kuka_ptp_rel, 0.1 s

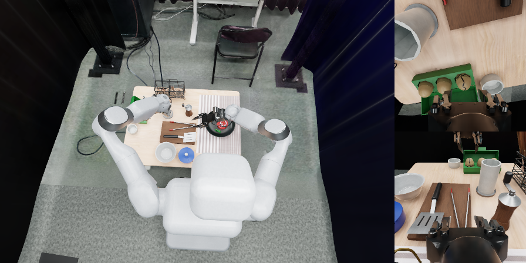R joints 21 66 -95 65 71 14 -40, 520 75 68, -5 82 -58, 100 6 0, 51. L joints -46 -57 114 -83 -11 35 60, 543 398 107, 12 52 -85, -97 22 0, 56. Camera -21 28 1351, 35 1 -94, 5 -100 1

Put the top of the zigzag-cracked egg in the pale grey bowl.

R: GRIP(51.8)
L: PTP_REL {A1 0.07, A2 -0.03, A3 0.01, A4 0.09, A5 -0.01, A6 -0.02, A7 -0.02}
L: GRIP(56.9)
